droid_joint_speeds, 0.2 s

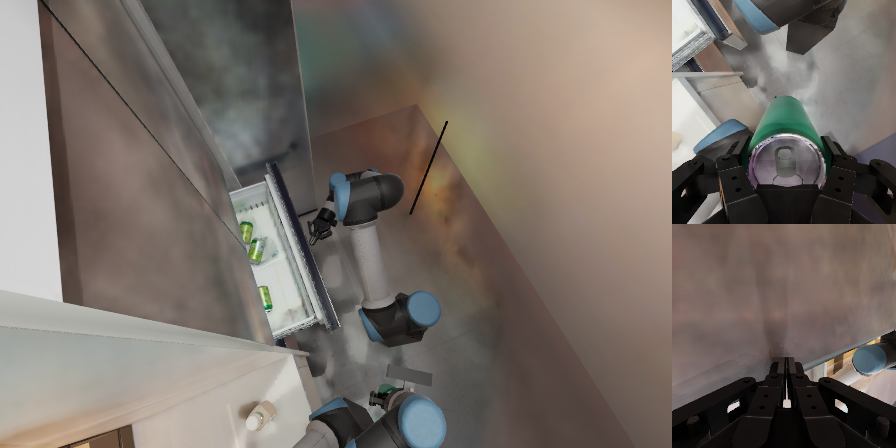R joints -230 -31 84 -53 -49 0, 491 -375 214, 2 100 0, -100 2 0, 1. L joints -300 -132 106 -64 -90 -44, 31 38 653, 0 0 -100, -97 -23 0, 59. Camera 200 10 1546, 16 -35 -92, -91 -42 0

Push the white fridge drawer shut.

[0.10, 0.01, -0.04, 0.02, 0.10, 0.00, 1.00, -0.09, 0.04, -0.02, -0.01, -0.01, -0.07, 0.78]
